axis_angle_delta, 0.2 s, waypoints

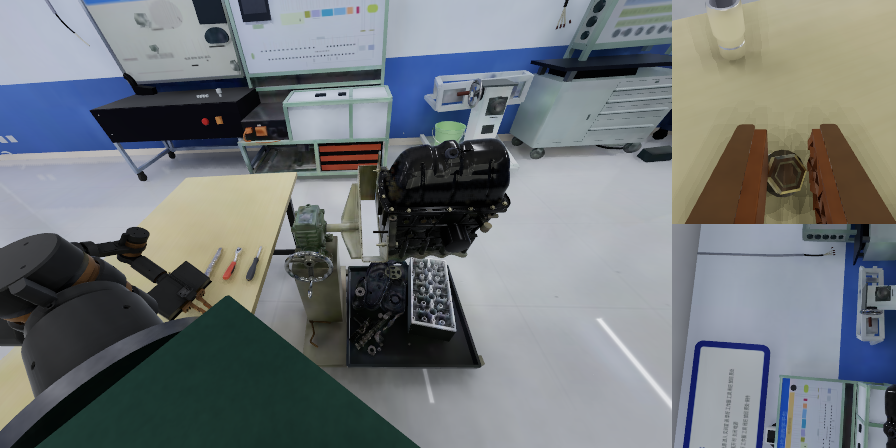R 107 -494 620, 99 1 15, 15 -1 -99, 72. L 126 552 25, 14 -87 -47, -99 -15 0, 10. Base. Head 35 43. Camera 91 32 625, 59 46 -67, 57 -82 -6

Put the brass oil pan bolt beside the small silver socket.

left position: -0.1 -0.1 0.0; rotation: -0.48 -0.88 -0.03 0.2; gripper: 0.4
head: 0.1 -0.1
